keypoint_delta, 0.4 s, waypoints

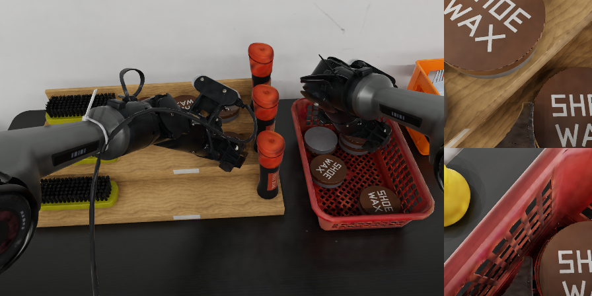R 239 532 497, 45 83 34, 64 -2 -77, 75. L -14 502 445, 42 78 47, 73 1 -68, 65. Camera 569, -3 75 66, 100 4 0

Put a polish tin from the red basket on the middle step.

R500500500503500497497500503 L496499502495497509509500493
